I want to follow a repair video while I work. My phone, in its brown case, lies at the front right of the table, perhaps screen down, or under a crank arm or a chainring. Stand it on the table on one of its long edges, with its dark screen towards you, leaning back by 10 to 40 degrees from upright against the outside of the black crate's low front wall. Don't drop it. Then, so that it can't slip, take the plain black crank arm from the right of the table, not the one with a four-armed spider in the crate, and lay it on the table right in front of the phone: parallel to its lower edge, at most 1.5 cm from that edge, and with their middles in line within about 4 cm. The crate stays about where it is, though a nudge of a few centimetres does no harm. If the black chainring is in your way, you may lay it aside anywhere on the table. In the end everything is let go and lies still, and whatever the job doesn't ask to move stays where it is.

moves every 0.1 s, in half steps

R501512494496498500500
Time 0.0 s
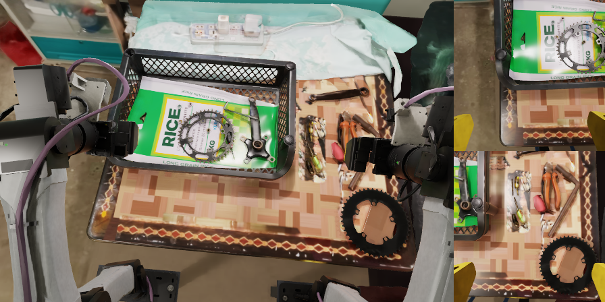C568 R575644307503587549599502490095 L441644318505587549599501489094

R503524489493498500500
R508560471481492500490
R511588458471488499490
R518616442463484497484
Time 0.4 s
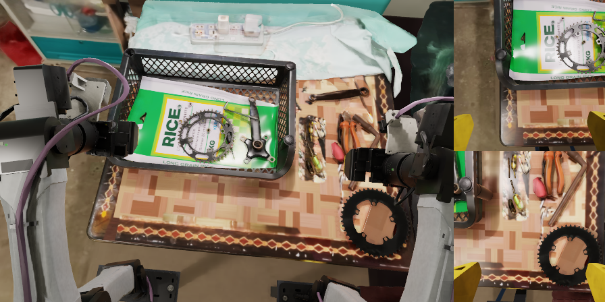C568 R576655302501592538600502493083 L441644318505587549599501489094

R518630435458480498489
R521638428457478496484
R524638429457476496489
R524630436462476495487
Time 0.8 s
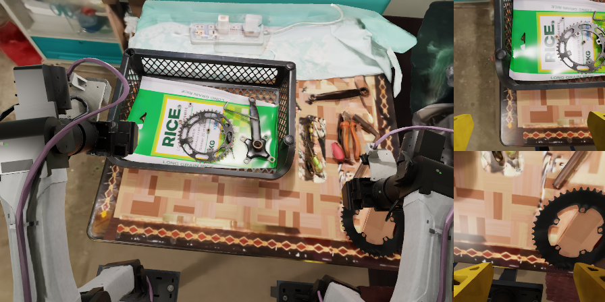C568 R579678291498599514600502501063 L441644318505587549599501489094

R522622444466478495493
R518606461476482496495
R515594472486488497500
R512564485495492496500
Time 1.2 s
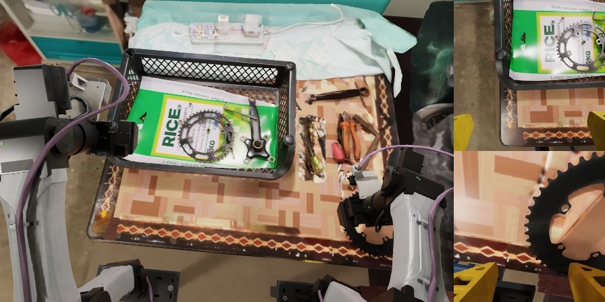C568 R581694284498600501600502508057 L441644318505587549599501489094

R509544492
R508522497
R504514495
R500508493
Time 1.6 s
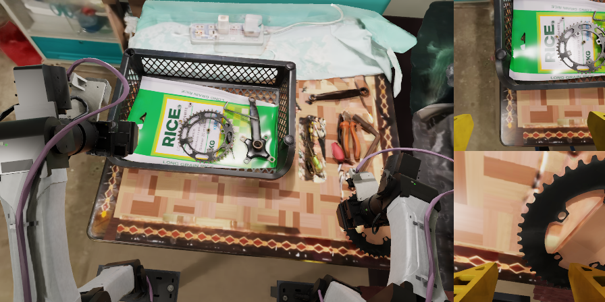C568 R583699285500600504600499510057 L441644318505587549599501489094

R497508488493500504500
R495508484493500504500
R494506483492500505500
R494506483493500504500
R494506483492500503500
R494506483492500503500
R494506483492500503500
R492506484493498504500
R492506484493498504500
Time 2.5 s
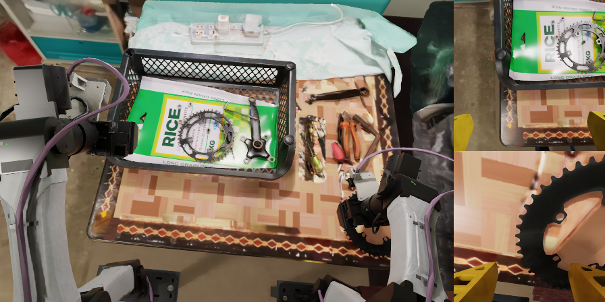C568 R583699285500600504600499510057 L441644318505587549599501489094

R493504485493500504500
R493504485493500504500
R493504485493500504500
R493504485493500504500
R493504485493500504500
R495504484493500504500
R496504486492500503500
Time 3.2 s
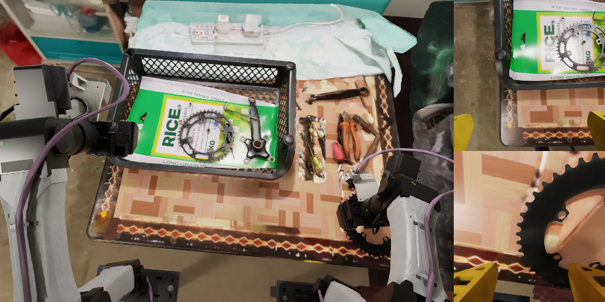C568 R583699285500600503600500510057 L441644318505587549599501489094

R495502489494500501500
R497502492
R496502493
R497502495
R497502495
R497502495
R497502495
R497502495
R497502495
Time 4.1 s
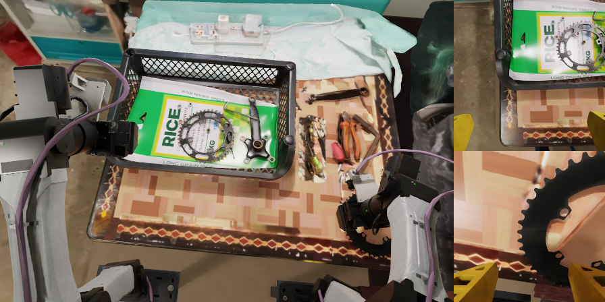C568 R583700284499600502600501509057 L441644318505587549599501489094

R497500495
hold
hold
hold
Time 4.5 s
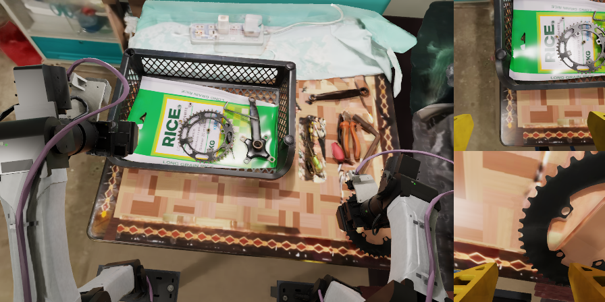C568 R582700283499600501600501509057 L441644318505587549599501489094

hold
R500506500
R500512500
R500526500
R503538505
R505550508
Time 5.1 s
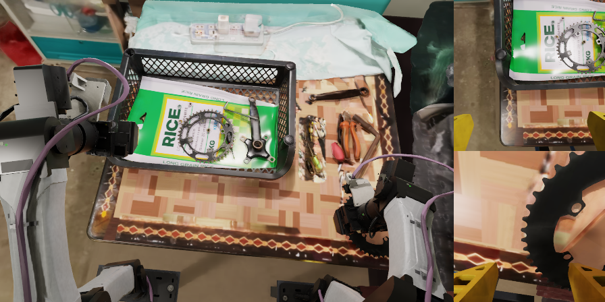C568 R581704281498600498600503509057 L441644318505587549599501489094

R507556515506500499500
R509550518508500497500
R510542520510500496500
R511528521510500496500
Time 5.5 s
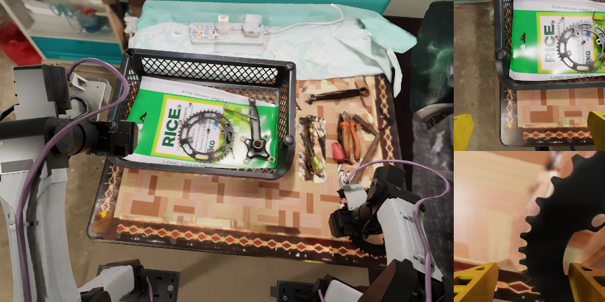C568 R581712281497600497600503509057 L441644318505587549599501489094

R511520521508500495500
R509514518507500496500
R508512514507500496500
R506510510
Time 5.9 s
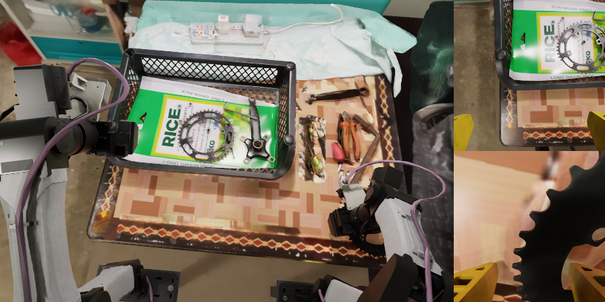C568 R582715282498600499600502509057 L441644318505587549599501489094

R506506510
R505502511
R505500511
R504500510
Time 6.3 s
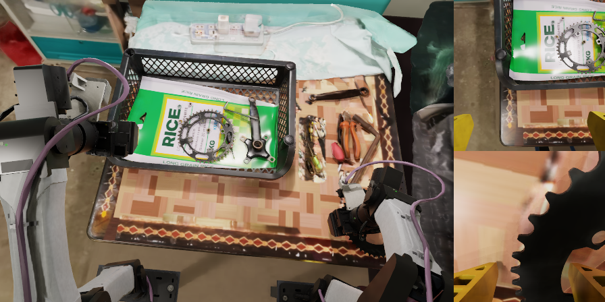C568 R582715282498600500600502509057 L441644318505587549599501489094

R505500508
R505500508
R505500508
R504500510
R504500510
R503500508
R504500507
R504500507
R503500505
R503500505
R503500505
R501500506
R501500506
R503500505
R503500505
R503500505
R501500506503500501462
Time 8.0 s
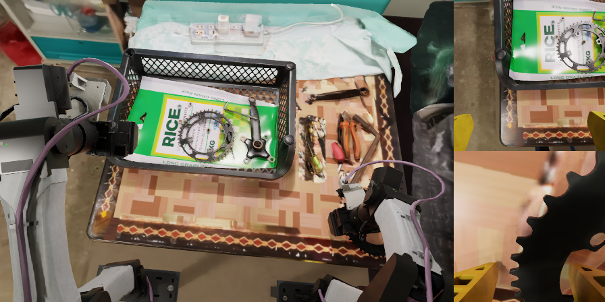C568 R582715282499600500600501509048 L441644318505587549599501489094

R503500505503500501462
R503500505502500499480
R501500506503500501488
R501500506503500501488
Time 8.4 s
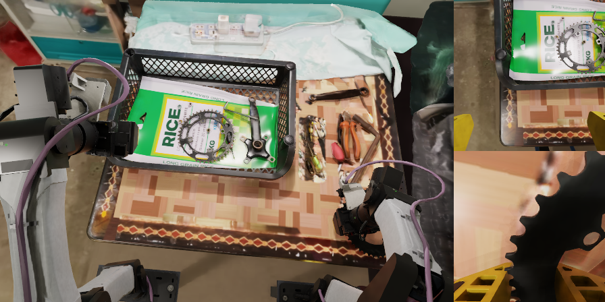C568 R582715282499600500600501510031 L441644318505587549599501489094

R500500504503500501488
R501500506
R501500506
R500500504
R501500506
R501500506
R500500504
R500500504
R500500504
R501500506
R501500506
R500500504
R500500504
R500500504
R500486504
R500472504
R495442503503498501490
R489410505
R451412505504486500490
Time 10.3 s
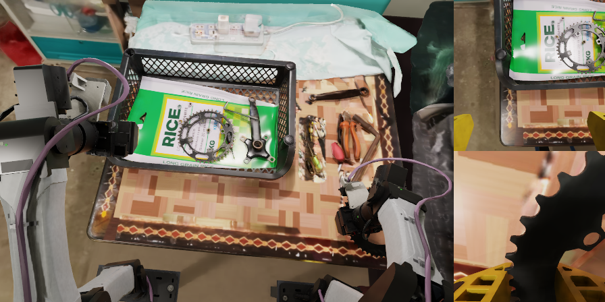C568 R582709283500600500599500511031 L441644318505587549599501489094

R410430495503478501490
R363464477497468502490
R347484466495470503490
R347500463496474500490
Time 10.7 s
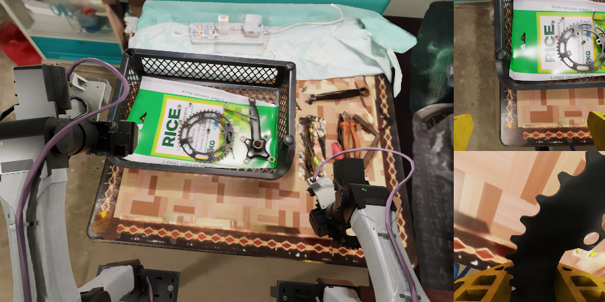C568 R560703281500600501594500535031 L441644318505587549599501489094

R354504466497480502490
R396524480500492500490
R433544490501502502490
R472558501503512501490
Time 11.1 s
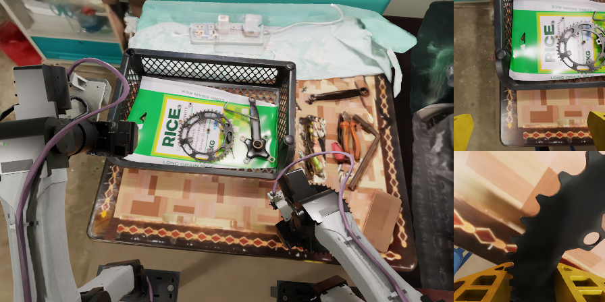C568 R544708276500600497588501547031 L441644318505587549599501489094

R486556508506510501490
R490536518509508504490
R489524521509504504490
R489516521509504504490
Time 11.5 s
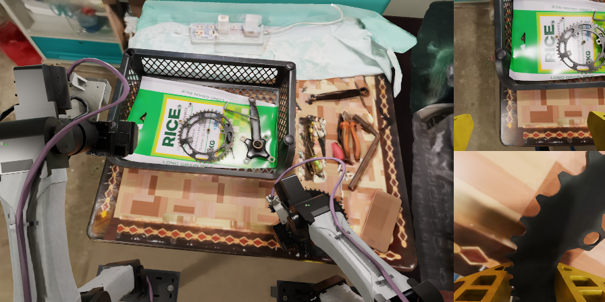C568 R543715276500600498590501544031 L441644318505587549599501489094

R491514515507502503490
R493510511
R494504509
R495500508
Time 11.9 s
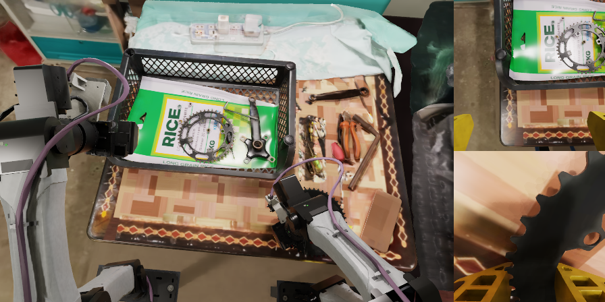C568 R543716277499600499590501544031 L441644318505587549599501489094

R495500508
R495500508
R495500508
R495500508
R495500508
R497500507
R496500505
R496500505
R496500505
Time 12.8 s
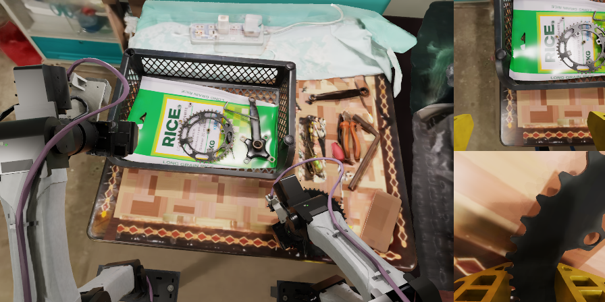C568 R543716277499600499590501543031 L441644318505587549599501489094

R496500505
R496500505
R496500505
R498500504
R499500506
R499500506
R499500506
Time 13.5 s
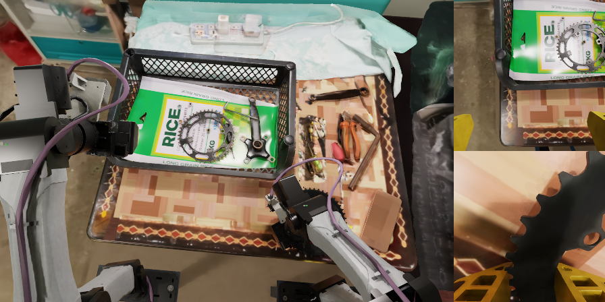C568 R543716277500600499590501543031 L441644318505587549599501489094

R499500506503500501520
R499500506503500501520
R500500504502500499515
R504500500
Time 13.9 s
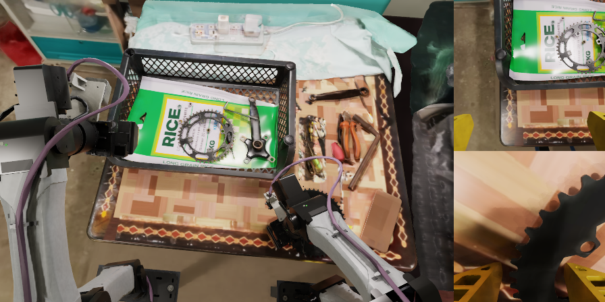C568 R541716279497600502590502543050 L441644318505587549599501489094

R508500490
R508500490
R508488490
R508476490
R511442491495502496500
R515412493498504497500
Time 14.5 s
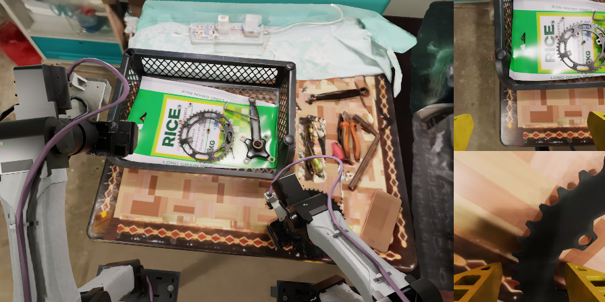C568 R541713279497600502590502543050 L441644318505587549599501489094

R543400494499518498507
R579410484495532496507
R627436470487552494514
R649452466485560495511
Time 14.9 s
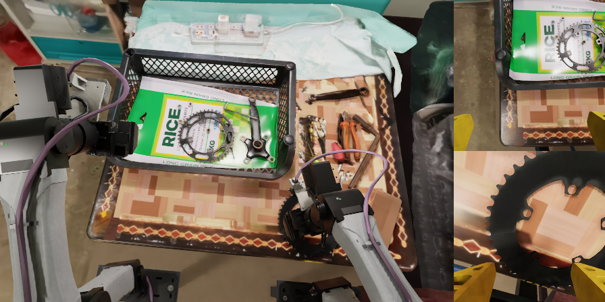C568 R554701281498600506598501521064 L441644318505587549599501489094

R659458467486564497516
R655458472490560499511
R651456477493558500516
R648460481492558503511
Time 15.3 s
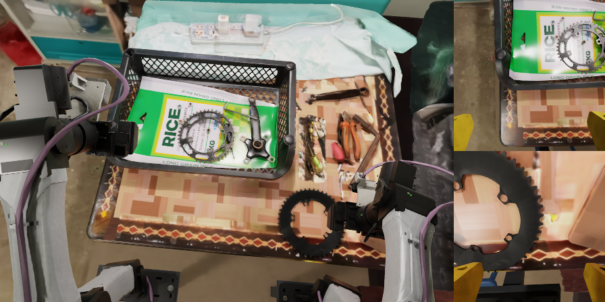C568 R581696280500600504597501478084 L441644318505587549599501489094

R630474482492550503512
R614486486495542503507
R571516486495524503505
R544534491497512502500
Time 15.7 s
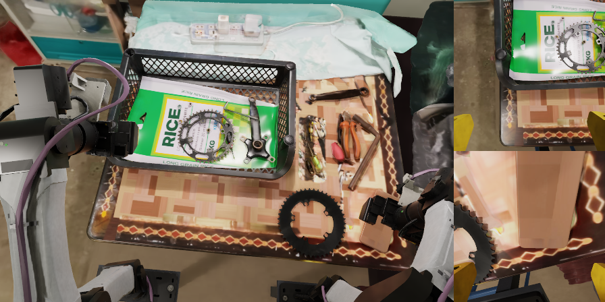C568 R599696279500600502589501454094 L441644318505587549599501489094

R522536493
R511534491
R504520488
R503508489
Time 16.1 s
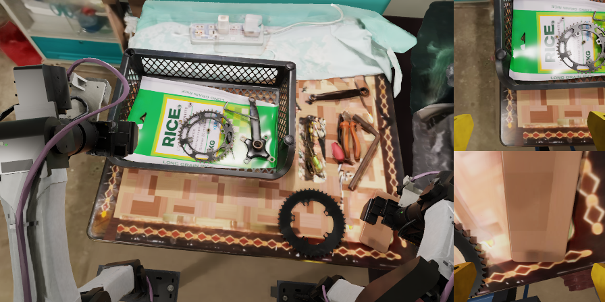C568 R601701280500600503589501454094 L441644318505587549599501489094

R500502488
R496500486
R495500484495500503500
R494500483495500503500
R494500483495500503500
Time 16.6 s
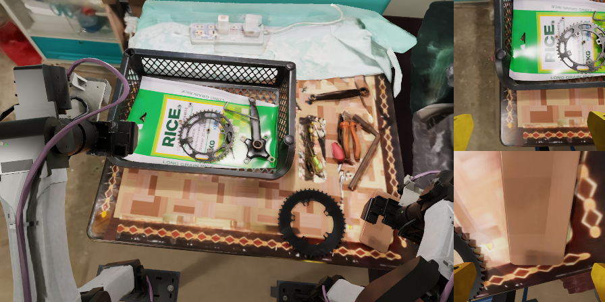C568 R602701280501600504589501454094 L441644318505587549599501489094

R494500483493500504500
R494500483493500504500
R494500483495500503500
R494500483495500503500
R494500483493500504500
R494498483493500504500
R494498483493500504500
R496504486495500503500
R495512489
R497528483495500503500
R493542478494502506500
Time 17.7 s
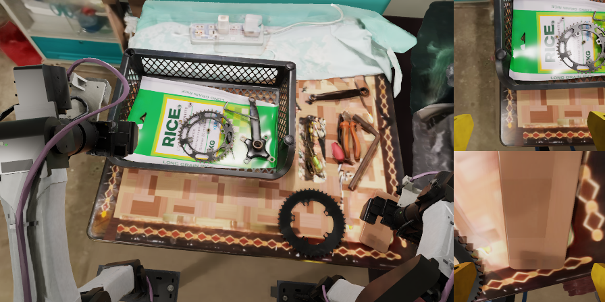C568 R602704280501600504589500454094 L441644318505587549599501489094

R495552473493502507500
R498554473493502504500
R501548478495502503500
R501540483
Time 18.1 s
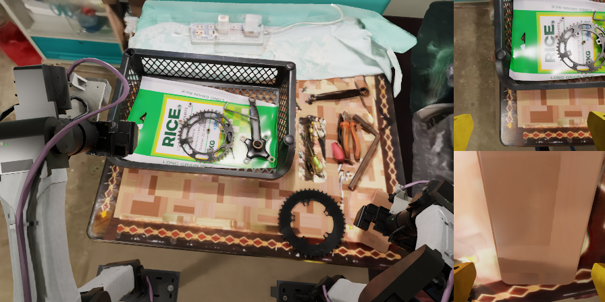C568 R601712277499600501588501452094 L441644318505587549599501489094

R503528486
R503522489
R500516488
R499514487
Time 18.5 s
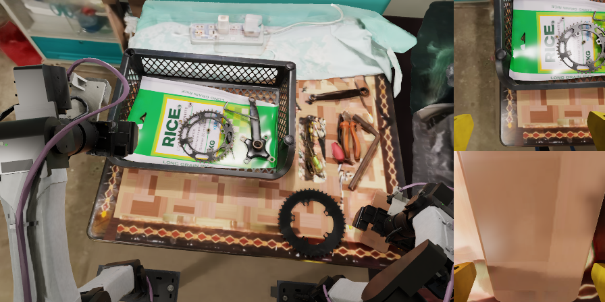C568 R602716278500600502588501452094 L441644318505587549599501489094

R498508485495500503500
R495506484493500504500
R495502484493500504500
R494502483493500504500
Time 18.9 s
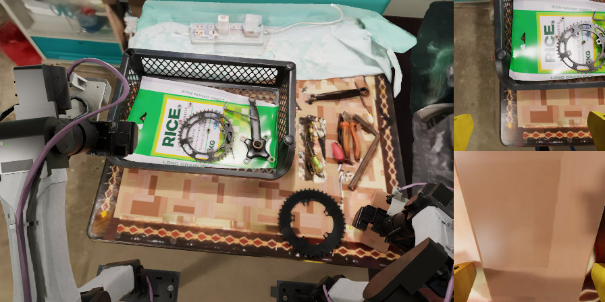C568 R602716278500600502588501452094 L441644318505587549599501489094

R494500483493500504500
R494500483493500504500
R494500483494500506500
R494500483494500506500
R494500483494500506500
R492500484493498504500
R492500484493498504500
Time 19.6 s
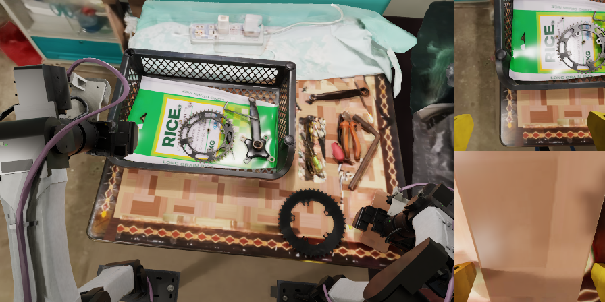C568 R602716278501600502588501452094 L441644318505587549599501489094

R493500485494498506500
R493500485494500506500
R492500486496500505467
R492500486493500504467
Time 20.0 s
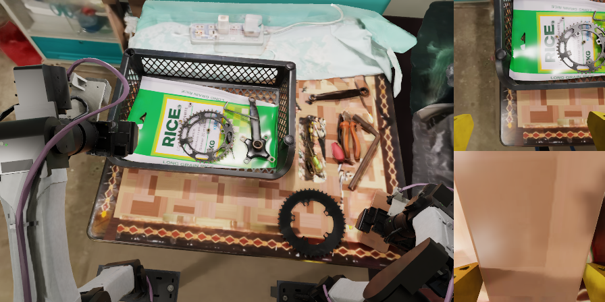C568 R602716278500600502588501452077 L441644318505587549599501489094

R492500486493500504482
R493500485495500503487
R493500485495500503487
R493500485495500503487
R493500485495500503490
R493500485495500503490
R493500485495500503490
R493500485495500503490
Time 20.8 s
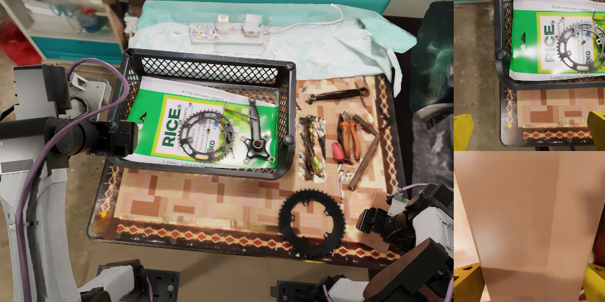C568 R602716278500600502588501453075 L441644318505587549599501489094

R494500487495500503490
R493500488495502503490
R491500489495502503490
R491500489495502503490
R491500489495502503490
R491500489495502503490
R491500489495502503490
R491500489495502503490
R491500489495502503490
R491500489495502503490
R491492489495502503490
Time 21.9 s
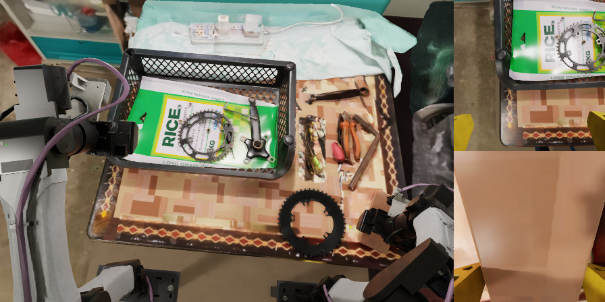C568 R602716277500600502588501453075 L441644318505587549599501489094

R492482491495502503490
R494456494
R500430500
R501402513504496500490
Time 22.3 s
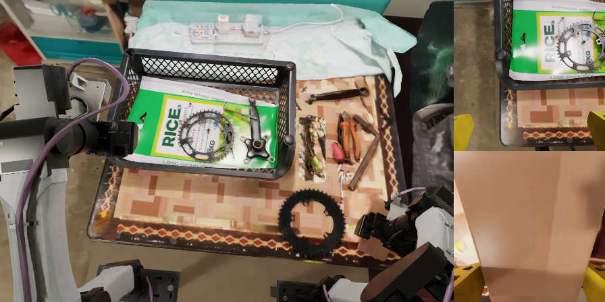C568 R598712272494600494588502452075 L441644318505587549599501489094

R505382530513494494490
R479384542516482499490
R446396543515472509490
R399414546511456521490 L507506496504508502500
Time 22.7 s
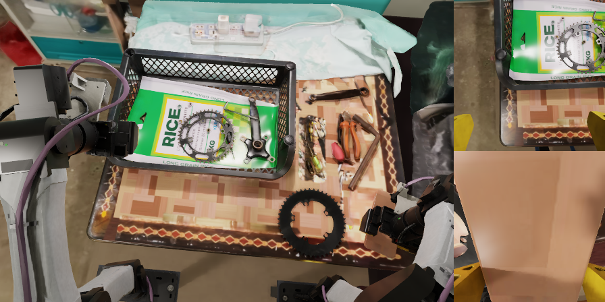C568 R594696273493599492591503459075 L441644318505587549599501489094

R371426550513448532490 L515512493508516505500
R351432552516442537490 L534528483520538513488
R343432555518442541490 L552532477532558520488
R340432557519442542490 L572540472546582528480
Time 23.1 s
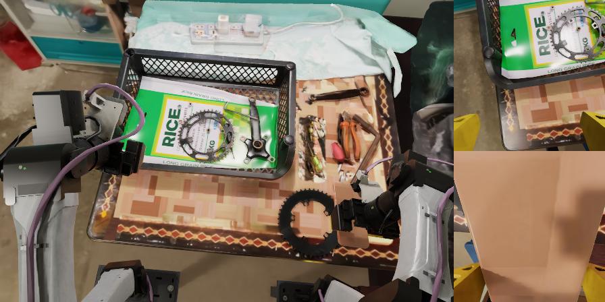C568 R572688277480597484598518489075 L446652312509585552596507472080

R337434559519444545490 L584540476557596531487
R331442558516444549490 L592542481563608534482
R326452557512446554490 L596538485567612536488
R321466557510448555490 L599526485568614538484
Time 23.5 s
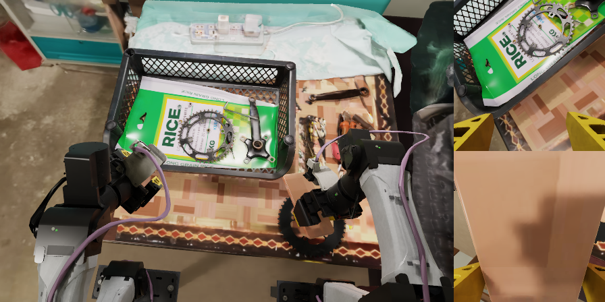C568 R548682281469592475591536521075 L458664304526574562567532433057

R318470556510448557490 L602520482568614538490
R335484553512456554490 L601512477569616535487
R353496551515464550490 L601510473569616535492
R388512546515478540490 L602508467566616534490
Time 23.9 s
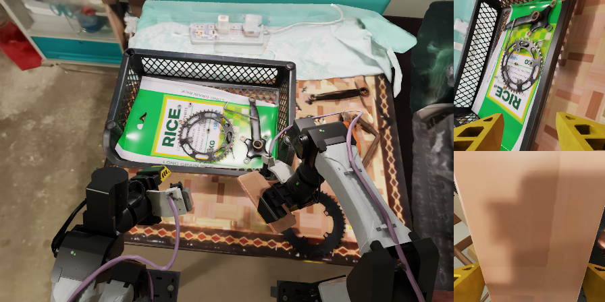C568 R528683284463585462577551538075 L472670299549563560516561423041

R411524546518488533490 L605504461566616534494
R431520545519496531490 L600502464564608531492
R444516539517498527490 L592506466559600527495
R453506534515500524490 L579510479546580521495
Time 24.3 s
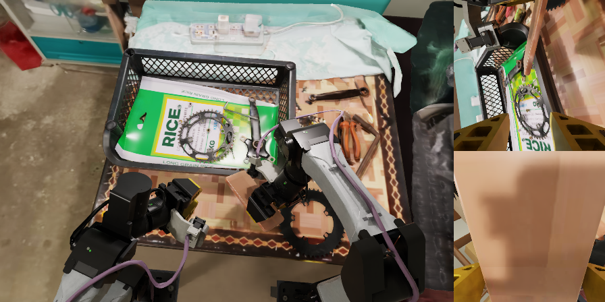C568 R523687286461584463573553542075 L486673293568559544467578446032

R455500530514500522490 L569516490538562516500
R459494528514500522490 L558518502527542509500
R459492525512500523490 L548518513518526503500
R459490525511500521490 L539514521513512499500
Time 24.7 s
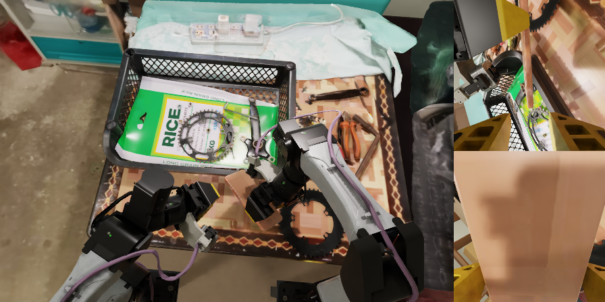C568 R523688286460584463573553542075 L495677293572560535452580463031

R461490524511498521490 L534512524511506498500
R461490524511498521490 L522504517510502496500
R461490524511498521490 L511498514507500496500
R461490524511498521490 L505496508505500497500
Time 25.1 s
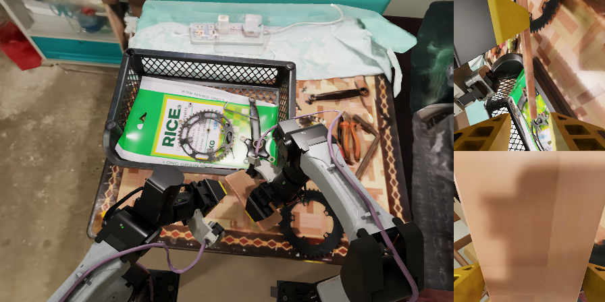C568 R523688286460584464573553542075 L498679295573559534451580466031

R461490524511498521490 L503498505
R465490524511500521490 L504498502
R473490521511500517490
R482490516507500512490
